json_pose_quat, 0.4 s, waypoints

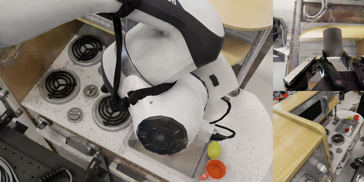R 654 -220 328, 82 13 -56, -15 99 1, 37. Camera 228 -311 906, 42 25 -87, 51 -86 0
{"arm": {"position": [0.654, -0.220, 0.328], "rotation": [0.466, -0.063, 0.882, 0.042], "gripper": 0.037}}

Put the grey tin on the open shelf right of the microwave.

{"arm": {"position": [0.705, -0.220, 0.320], "rotation": [0.467, -0.054, 0.882, 0.028], "gripper": 0.000}}
